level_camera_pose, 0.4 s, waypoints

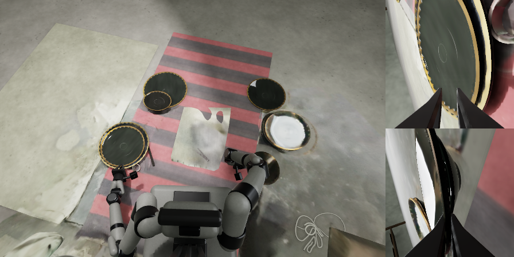R 361 1309 356, 85 52 -8, -52 86 5, 6. L -445 1300 351, -9 51 86, 4 86 -50, 16. Camera 1389, 0 90 43, 100 0 0
R590827339585552492448586505006 L389825338491551586504586450016

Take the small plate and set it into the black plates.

R592815341590544491457590504000 L393815341491550586505587450017
